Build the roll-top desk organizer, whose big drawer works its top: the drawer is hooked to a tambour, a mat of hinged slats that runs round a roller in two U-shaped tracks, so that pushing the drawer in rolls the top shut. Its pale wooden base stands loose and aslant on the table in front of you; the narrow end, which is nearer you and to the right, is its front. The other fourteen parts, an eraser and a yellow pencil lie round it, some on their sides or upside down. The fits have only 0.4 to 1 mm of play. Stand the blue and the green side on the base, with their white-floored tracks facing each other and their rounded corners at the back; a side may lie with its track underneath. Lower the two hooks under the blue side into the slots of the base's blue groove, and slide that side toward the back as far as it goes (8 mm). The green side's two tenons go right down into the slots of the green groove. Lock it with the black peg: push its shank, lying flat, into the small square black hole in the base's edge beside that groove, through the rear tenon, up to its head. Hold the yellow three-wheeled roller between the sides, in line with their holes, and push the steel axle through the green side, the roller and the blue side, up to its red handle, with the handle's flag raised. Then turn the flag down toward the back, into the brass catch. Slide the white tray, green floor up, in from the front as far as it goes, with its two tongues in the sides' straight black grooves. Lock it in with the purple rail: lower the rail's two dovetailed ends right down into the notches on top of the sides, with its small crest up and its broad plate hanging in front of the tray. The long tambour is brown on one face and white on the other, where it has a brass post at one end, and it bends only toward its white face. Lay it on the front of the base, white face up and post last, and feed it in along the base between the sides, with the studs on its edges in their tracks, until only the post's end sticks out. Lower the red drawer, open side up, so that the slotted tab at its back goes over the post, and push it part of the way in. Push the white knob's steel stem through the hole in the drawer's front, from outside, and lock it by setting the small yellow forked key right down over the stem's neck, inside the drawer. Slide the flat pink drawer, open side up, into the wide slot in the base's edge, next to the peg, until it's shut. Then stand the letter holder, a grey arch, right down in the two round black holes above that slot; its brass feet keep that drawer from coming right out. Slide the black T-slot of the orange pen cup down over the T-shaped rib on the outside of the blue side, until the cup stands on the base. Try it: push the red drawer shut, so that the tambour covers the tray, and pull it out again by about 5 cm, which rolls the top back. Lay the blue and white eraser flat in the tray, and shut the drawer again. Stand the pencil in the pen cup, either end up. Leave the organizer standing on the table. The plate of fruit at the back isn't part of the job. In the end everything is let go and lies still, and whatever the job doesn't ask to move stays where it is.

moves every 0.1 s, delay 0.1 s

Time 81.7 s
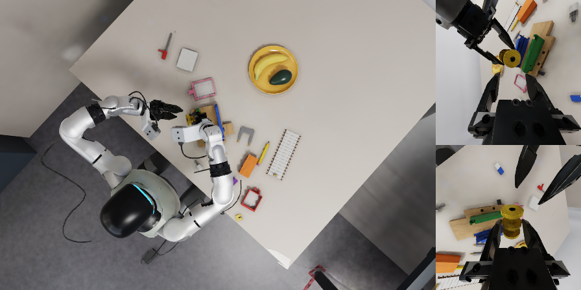C588 R478786288470587538489457590039e502755223 L468781291585552500451580466046e388747273

R525513516500503477490 L498507522488479493500
R524522514501503478490 L497508523488479494500
R523528513502504479490 L496510524488479494500
R518530509502503483490 L496511525489479494500
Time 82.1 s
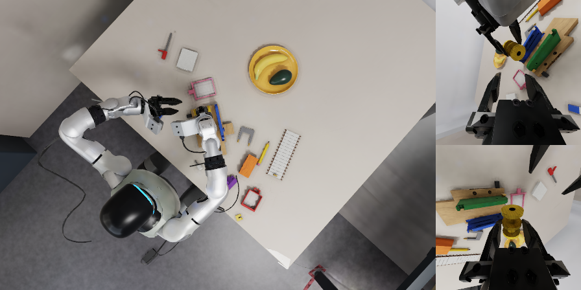C588 R484792293492592539479460589039e498754227 L467783299588545514469578445046e388747273

R515531506502503487490 L495512524488480493500
R512524503501503492490 L494512524488480493500
R507518502501502495490 L494512525488480494500
R505509501 L492513527489479494500
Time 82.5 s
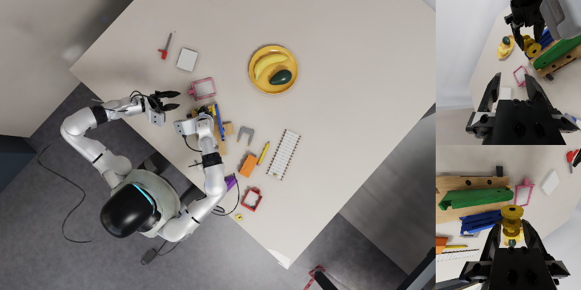C588 R486800294503591541477461589039e497756228 L467786306587541528489571430046e389749274

R505505501 L491514527489479494500
R504503500 L490515527489479494500
R505502500 L491514527489479494500
R505502500 L489515527489479494500
